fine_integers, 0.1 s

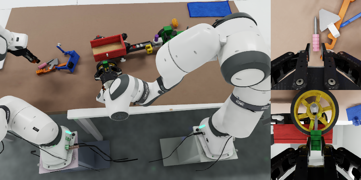R 303 135 125, 92 21 -34, -22 97 0, 22. L 394 526 78, 17 -18 -97, -75 -67 0, 26. Camera -235 17 914, 44 -3 -90, -6 -100 0
30326,13536,12463,-2170,19056,1488,2232,39373,52600,7814,27607,-12365,3441,2616

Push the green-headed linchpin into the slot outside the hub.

30348,13082,12581,-2188,19074,1476,0,39370,52614,7815,27587,-12372,3456,2661
